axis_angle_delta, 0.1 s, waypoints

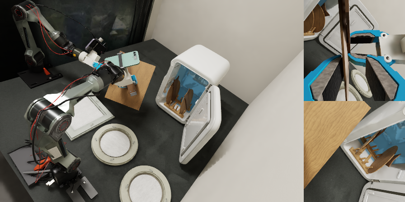R 374 -111 242, 60 39 -69, 80 -30 52, 38. L 321 -35 243, 53 -85 2, -60 -37 71, 33. Camera -44 -707 863, 52 50 -69, 83 -50 27

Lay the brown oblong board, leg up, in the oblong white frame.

right position: -0.1 0.2 0.1; rotation: -0.15 0.09 0.98 0.2; gripper: 2.0
left position: 0.4 0.2 -1.1; rotation: 0.77 0.46 0.44 1.9; gripper: 4.0
